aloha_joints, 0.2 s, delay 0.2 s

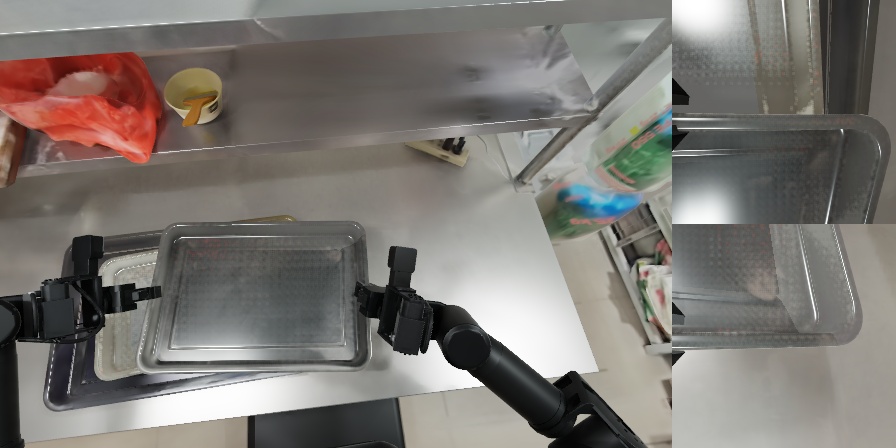R joints -4 -44 29 -130 -103 29 -66, 363 -115 104, 51 25 -82, -7 -94 -34, 13. L joints -9 49 11 -97 94 89 25, 394 365 102, 30 -33 -89, -6 -94 33, 13. Camera 181 -16 909, 40 -6 -92, -9 -100 2
[-0.157, 0.863, 0.200, -1.693, 1.638, 1.560, 0.433, 0.12, -0.067, -0.767, 0.506, -2.277, -1.796, 0.511, -1.147, 0.12]

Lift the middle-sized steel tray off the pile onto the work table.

[-0.150, 0.885, 0.061, -1.767, 1.929, 1.389, 0.718, 0.00, 0.041, -0.907, 0.337, -2.286, -1.854, 0.541, -1.009, 0.00]
